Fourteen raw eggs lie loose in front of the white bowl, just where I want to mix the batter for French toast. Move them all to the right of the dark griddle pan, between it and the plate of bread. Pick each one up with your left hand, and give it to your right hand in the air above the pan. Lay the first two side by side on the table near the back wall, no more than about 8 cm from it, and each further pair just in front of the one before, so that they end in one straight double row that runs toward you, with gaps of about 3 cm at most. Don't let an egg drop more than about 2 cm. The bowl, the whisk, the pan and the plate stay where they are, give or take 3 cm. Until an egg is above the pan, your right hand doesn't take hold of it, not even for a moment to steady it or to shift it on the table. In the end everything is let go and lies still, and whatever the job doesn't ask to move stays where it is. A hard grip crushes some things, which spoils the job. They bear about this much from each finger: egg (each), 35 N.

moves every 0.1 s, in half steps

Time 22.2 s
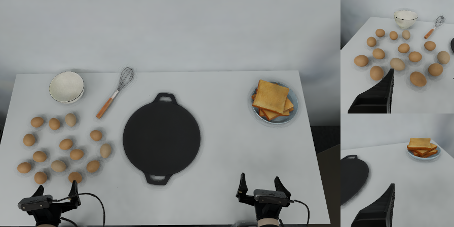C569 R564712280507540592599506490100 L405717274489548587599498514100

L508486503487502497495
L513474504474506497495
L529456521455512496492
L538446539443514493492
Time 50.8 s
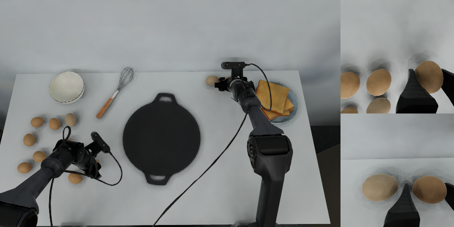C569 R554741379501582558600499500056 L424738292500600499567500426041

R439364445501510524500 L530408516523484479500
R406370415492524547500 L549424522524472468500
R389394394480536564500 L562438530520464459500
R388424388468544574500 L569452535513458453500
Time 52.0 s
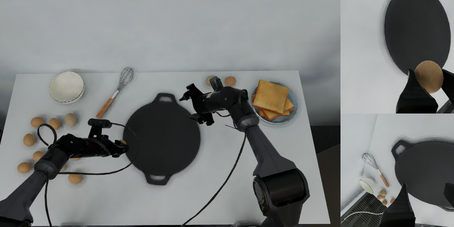C569 R505709335446582520545548425062 L454722306553582522584451479041

R374476391420520551500 L584478552486456453500
R377492403425512542505 L592478555484458454500
R385510417429506533505 L596476557484458454500
R408522445448502521500 L587478553488470463500
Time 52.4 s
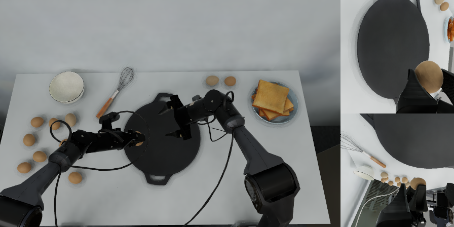C569 R487710320431572495531522407067 L469721314566570528573431503041

R429524470467502514500 L572478547493480472500
R459510489484500508500 L544482530497490486500
R479498497494500505500 L524486517501494493500
R489488501 L509488509
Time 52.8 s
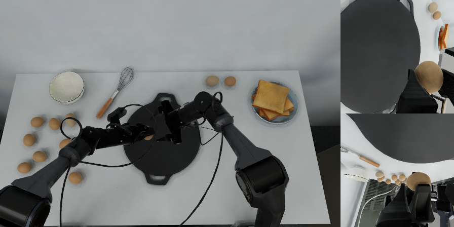C569 R480714318430570488530514406067 L475720318569566530567426509041

R494486501 L505490506
R494486501 L504490507
R494486501 L505490506
R494490501 L504490504
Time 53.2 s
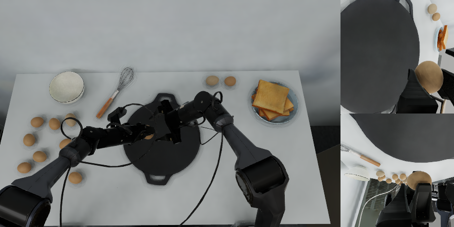C569 R480713318429569488529515406067 L476719318569566531566426509041

R495492498 L502492504
R498496496 L501494502
R500498496 L501496502
L501496502
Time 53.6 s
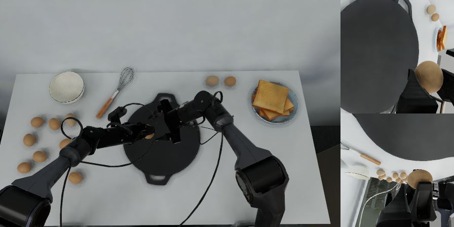C569 R480713318428568488529514405067 L476719319569565531566426509041

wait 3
R488508499
R479516499
R470524499
R467530505
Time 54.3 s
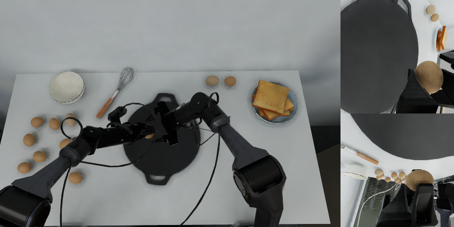C569 R477714317428568487531514406067 L476719319569565531566425509041

R470528506502502499495
R475526508502504499495
R484518508502504499492
R491512509502504499492
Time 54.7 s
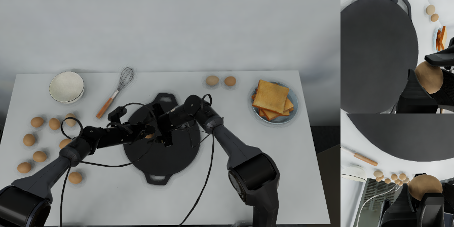C569 R473717316428568487530513406059 L476719319569565531566425509041

R497508508502502499492
R499506507503502501492
R498506505500502500492
R500506504500500500492
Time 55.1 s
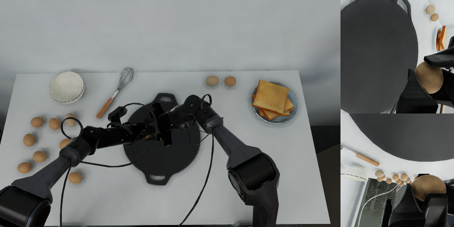C569 R473717317428568488529514405050 L476719319569565531566425509041

R501506502500500500492
R501506502500500500495
R501506502500500500495
R501506502499500498506 L499500498499500498519
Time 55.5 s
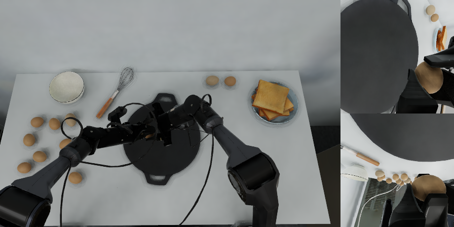C569 R472718317428568488529514406049 L476719319569565532566426509044

R500506500 L499500498499500498519
L499500498499502498512
R501494502
R501492502 L503502496
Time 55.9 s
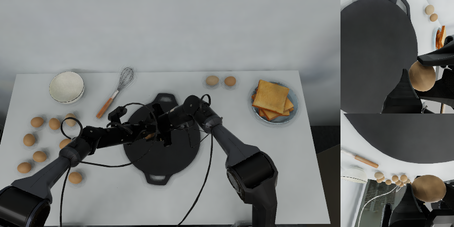C569 R472719317428568487529513405049 L476718319570565531566425508059

R501492502
R501492502
R515502508 L477482489
R530512514 L454462480
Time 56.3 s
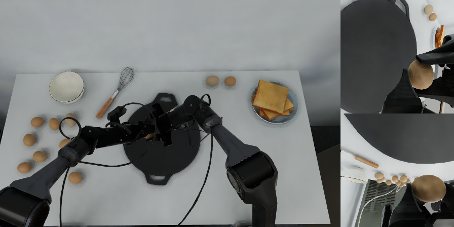C569 R473719318428569487530514405049 L475716319570564531565425508059

R561516537514498493500 L421464486498492505500
R588520555527496487500 L399480495497484508500
R605518566544486476500 L387502507495484516500
R608512573557476467500 L385512515492486520500
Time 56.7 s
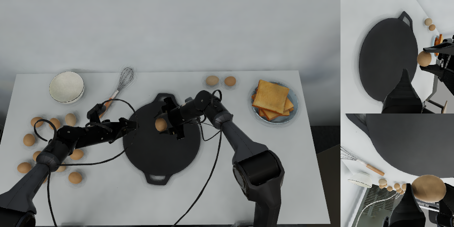C569 R486722326434575496535525410049 L459711320565567536567427513059

R602506574564468462500 L385516520488492526500
R597500577565464461500 L386514526489494528500
R591498575564460457500 L386518528487496533500
R591496575560458454500 L385526529482498536500
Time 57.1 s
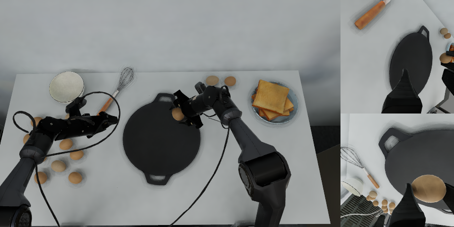C569 R500723337452587510559541431049 L441713325553577535577439518059

R591496575556456452500 L385530529479498539500
R591494575555454450500 L383532530479498542500
R594496576552454447500 L383534530478496545500
R595498578548452445500 L384536531479496547500
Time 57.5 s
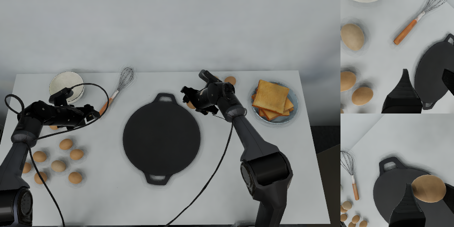C569 R512723346469592523581539457049 L425716330537589528587457522059

R599500582543452443500 L384540531477494547500
R603508585539452440500 L384542531477492547500
R602520583531456442500 L388552531477490543500
R599528582525460443500 L394558530476490541500
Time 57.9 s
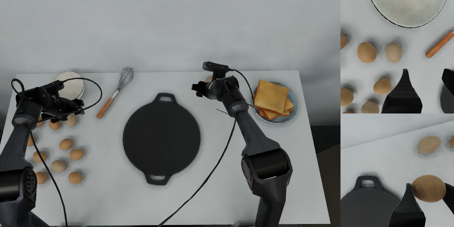C569 R529724360491592539598514489049 L405723336511598515595485529059

R570540559515472459500 L427564523481492530500
R542550535510482475500 L457564513486496521500
R518538518505490488500 L480544505495498512500
R509522509504494494500 L491522504498498505500
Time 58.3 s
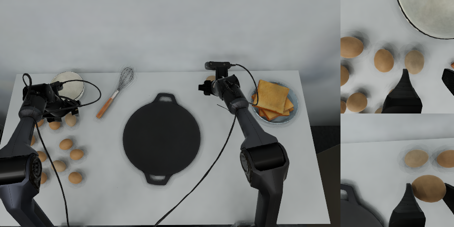C569 R536729365500590543600501498049 L399732337501600506595497532059

R504512504 L493508508
R504508503 L495506507
R504508503 L495506507
R504508503 L496504509
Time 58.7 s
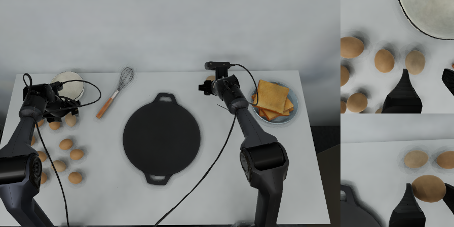C569 R537730366500590543600500499049 L398732337501600506595497532059

R503508501 L497504508
R502508499 L498502505
R502506499 L497500504
hold
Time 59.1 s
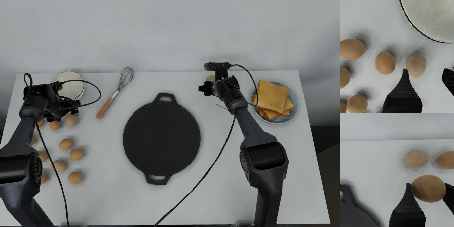C569 R537731366500590543600499500049 L398733338500600507595498533059

hold
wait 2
R501518497 L496516496496500500500
R502538495 L492534493491500500500
R502552495 L491548496494500501500
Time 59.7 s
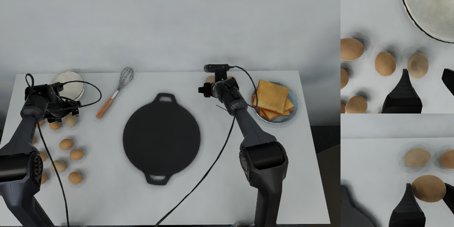C569 R537734365500590544600499501049 L397736337500600505595499532059

R501558497 L495552498
R500550500 L496546502500500500495
R500538500 L499542498497500499495
R500522500501502502514 L500528496497500499492
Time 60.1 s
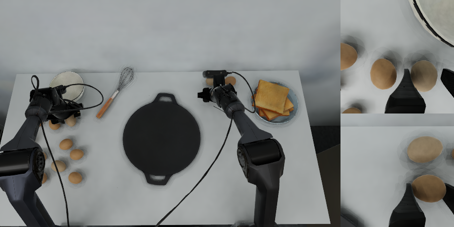C569 R537742365500590543600499502052 L397742338499600505595499532054

R501508502501502502509 L501516493497500499492
L501508493497500499492
R501504497 L501506493497500499492
R501506497 L501506493497500499492
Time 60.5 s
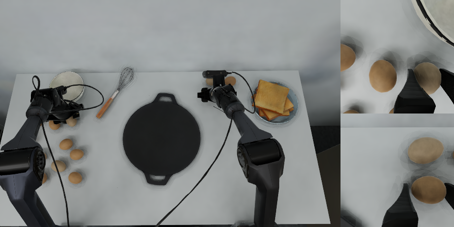C569 R537742365500590544600499502059 L397743338499600505595499532042

R501504497 L501506493497500499492
R501504497 L500504496498500501492
R501504497 L500504496498500501495
L500504496499500498495
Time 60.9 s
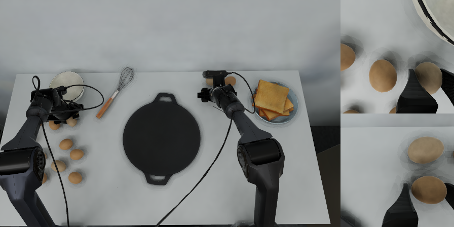C569 R537743365500590544600499501059 L397743338499600505595499532041

R499470498 L500472496500500500506
R500434500 L500440496
R477398476500510513500 L526414489508504494500
R450366458503518528500 L551396490518508487500
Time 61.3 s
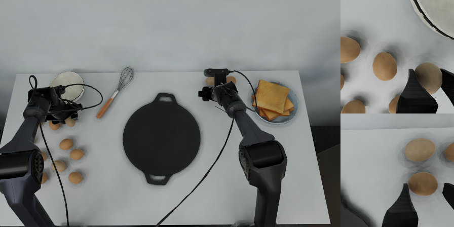C569 R537735363500591542600501498059 L398737336500600505595498532041

R427374438496532547500 L583406487524508472500
R411400421487540558500 L607428482525510461500
R408430414473546563500 L623448483526508453500
R411442415467548564500 L629456485529506450500
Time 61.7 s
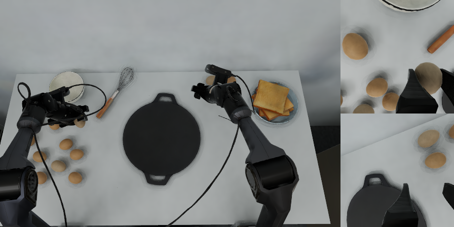C569 R524720353483591539592528474059 L414727332521597515593476527041

R411448417462546562500 L630460487529502450500
R412448419459544561500 L628460487530500452500
R412452419453542559506 L626462488529498454500
R412454419451540558506 L626464488528498457500
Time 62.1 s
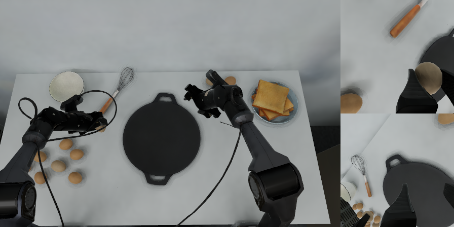C569 R512714341462589525569545443062 L434725327545586526583450523041

R409458416445536556506 L624466489525498461500
R406460415442532554500 L623466487523496466500
R399466414438528551500 L623466486521498471500
R394468412435524548500 L623468486519500475500
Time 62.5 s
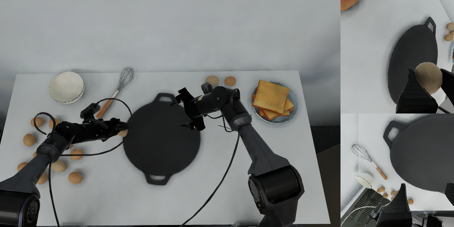C569 R498709329442581509542539418066 L454723323558574534573434518041

R394482419433518540505 L620468485518502478500
R399498428434512533505 L619468483517504480500
R416518448451506522500 L600468486513506485500
R432522467470502515500 L584470489512508487500
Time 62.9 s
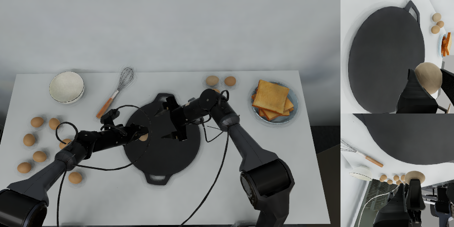C569 R484711320430571491530517406071 L471721319565567536568428512041

R456510484487500509500 L551476499507506492500
R474498493495500507500 L528478506506504495500
R486490498 L514480511504500496500
R488488499 L511480513506500495500
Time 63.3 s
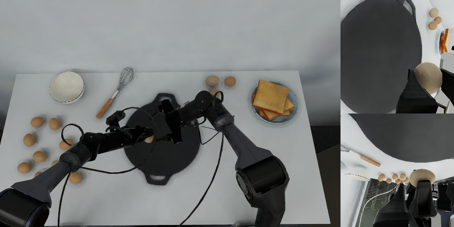C569 R481713318429569488529514405071 L475721317566566536567427511041

R490490498 L511478513506500495500
R490490498 L510480511504500496500
R493492499 L509482509
R493492499 L507486505
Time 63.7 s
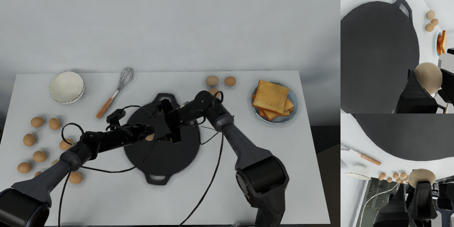C569 R480712318428568488529514405071 L476719319567564537566426510041

R496496500 L505492502
R499498498 L502496499
hold
hold
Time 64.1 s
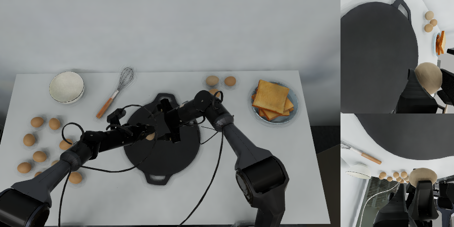C569 R479712318428568489529515405071 L476719319567564537566425510041

hold
R491512496
R481522494
R471530492
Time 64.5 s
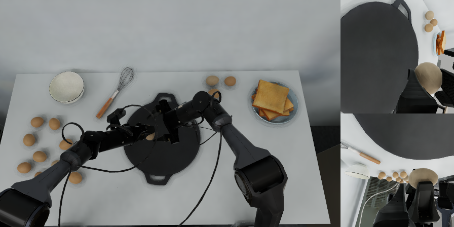C569 R478713318427568488529514405071 L476719319567564537566425510041

R470534495
R473534496501500497495
R479530497501502497495
R488520499501502497492
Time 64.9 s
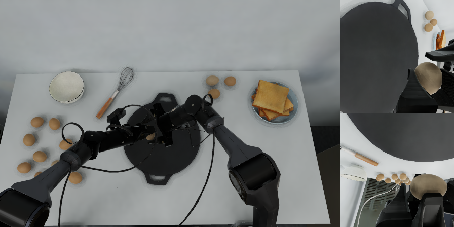C569 R473718317428568487530514406065 L476719319567564537566425510041

R496512502502502499492
R501508502500502500492
R501508502500502500492
R503508501502502499492
